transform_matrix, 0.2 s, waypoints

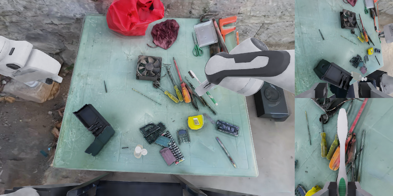R 491 -272 106, -9 36 -93, 65 -69 -33, 12. L 392 262 326, -4 -55 -83, -14 -82 55, 38. Camera 122 -39 860, 38 1 -92, 3 -100 0
right matrix: 0.755 0.649 -0.089 0.491 0.632 -0.686 0.360 -0.272 0.173 -0.328 -0.929 0.106; gripper: 0.012
left matrix: 0.989 -0.139 -0.042 0.392 -0.139 -0.823 -0.551 0.262 0.042 0.551 -0.834 0.326; gripper: 0.038

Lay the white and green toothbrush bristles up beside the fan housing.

right matrix: 0.794 0.592 -0.139 0.474 0.539 -0.579 0.612 -0.222 0.281 -0.561 -0.779 0.148; gripper: 0.007
left matrix: 0.964 -0.241 -0.111 0.401 -0.238 -0.603 -0.762 0.179 0.116 0.761 -0.638 0.292; gripper: 0.040
